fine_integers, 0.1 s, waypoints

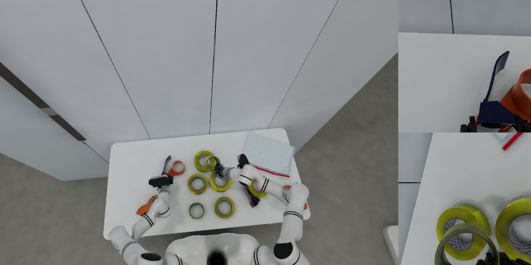R 433 -64 139, 37 31 -88, -81 -36 -47, 7. L 435 244 62, 65 8 -76, 13 -99 1, 51. Camera 59 47 1397, 45 -2 -90, -8 -100 -2
43336,-6379,13850,-22487,14086,-2117,731,43496,24400,6152,-29026,-1930,-10753,5126

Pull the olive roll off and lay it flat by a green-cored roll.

43345,-6317,13768,-22629,14029,-2147,0,43216,24496,4641,-29053,-1971,-10625,6198
